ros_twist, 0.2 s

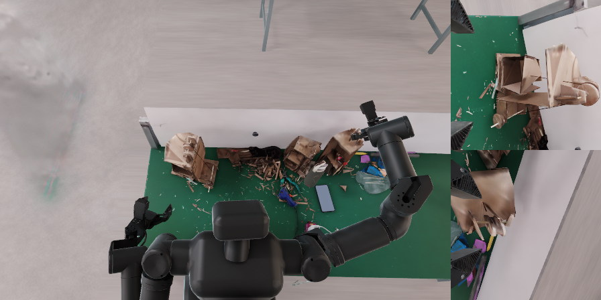R 567 -601 372, 48 -15 -86, 23 -93 29, 68. L 274 325 251, 79 -23 -56, -29 -96 -2, 108. Camera -106 33 1394, 49 0 -87, 1 -100 0

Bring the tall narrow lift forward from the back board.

right_twist: {linear: {x: 0.035, y: 0.005, z: -0.011}, angular: {x: -0.03, y: 0.03, z: 0.00}}
right_gripper: {position: 0.066}
left_twist: {linear: {x: 0.000, y: 0.000, z: 0.000}, angular: {x: 0.00, y: 0.00, z: 0.00}}
left_gripper: {position: 0.108}
